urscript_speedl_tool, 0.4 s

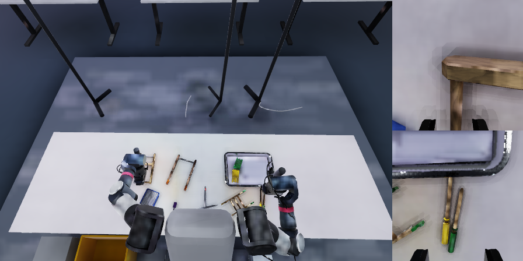R 427 1236 333, 5 99 10, 100 -4 -5, 45. L -387 1379 439, 0 97 -25, 3 25 97, 26. Camera 1400, -1 85 53, 100 1 0

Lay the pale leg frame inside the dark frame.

speedl(in_tool([0.000, 0.000, 0.000, 0.00, 0.00, 0.00]), a=5) # right
rq_move(0) # right
speedl(in_tool([0.000, 0.001, -0.001, 0.00, 0.00, 0.01]), a=5) # left
rq_move(255) # left
